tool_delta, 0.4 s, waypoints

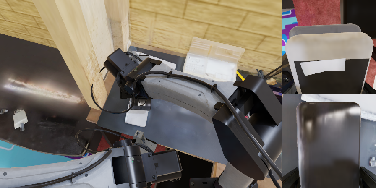R -3 640 314, 2 91 40, 100 -2 0, 71. L -24 618 34, 0 100 0, 92 1 -39, 60. Camera 703, 0 91 42, 100 0 0

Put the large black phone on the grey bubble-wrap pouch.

R545525520520499435460 L500500500500500500460
